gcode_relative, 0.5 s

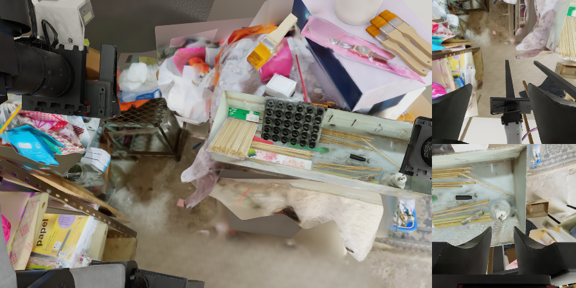R 308 -294 144, 45 -16 -88, -20 -98 7, 34. L 272 280 310, 49 2 -87, 2 -100 -1, 87. Camera 58 0 716, 39 14 -91, 17 -98 -8

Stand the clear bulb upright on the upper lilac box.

T1 G91 G1 X3.2 Y-1.5 Z-15.3 A-0.3 B0.0 C-1.0 S33.7
